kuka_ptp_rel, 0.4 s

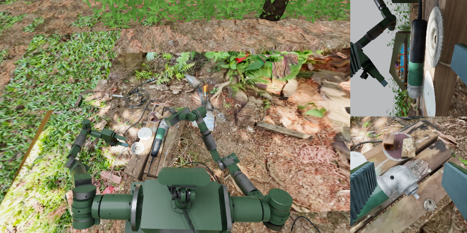R joints 149 -104 -114 -70 20 86 -4, 614 60 161, 52 43 -74, 65 -76 1, 64. L joints -127 -60 126 -39 -129 108 -156, 471 356 50, -27 -96 0, 0 0 -100, 86. Camera -158 40 1267, 57 -1 -82, 1 -100 2

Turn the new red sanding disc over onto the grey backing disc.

R: GRIP(64.2)
L: PTP_REL {A1 1.97, A2 0.76, A3 0.17, A4 -3.19, A5 -3.38, A6 -7.68, A7 -0.31}
L: GRIP(85.9)
